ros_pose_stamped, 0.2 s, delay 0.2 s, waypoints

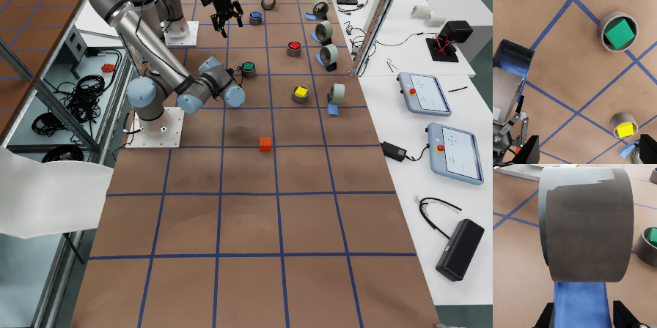R 323 -228 110, -20 77 -61, 94 32 10, 54. L 374 -82 300, 34 -24 -91, 73 68 9, 88. Camera 430 -1154 989, -1 50 -86, 100 0 -1
right_pose: {position: {x: 0.3232, y: -0.2282, z: 0.1096}, orientation: {x: -0.502, y: -0.743, z: -0.293, w: 0.333}}
right_gripper: {position: 0.0538}
left_pose: {position: {x: 0.3738, y: -0.0815, z: 0.2999}, orientation: {x: 0.398, y: 0.893, z: -0.041, w: 0.207}}
left_gripper: {position: 0.0884}

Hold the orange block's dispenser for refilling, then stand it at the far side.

right_pose: {position: {x: 0.3229, y: -0.2275, z: 0.1094}, orientation: {x: -0.507, y: -0.739, z: -0.293, w: 0.334}}
right_gripper: {position: 0.0135}
left_pose: {position: {x: 0.3752, y: -0.0925, z: 0.2895}, orientation: {x: 0.467, y: 0.867, z: -0.035, w: 0.171}}
left_gripper: {position: 0.0881}
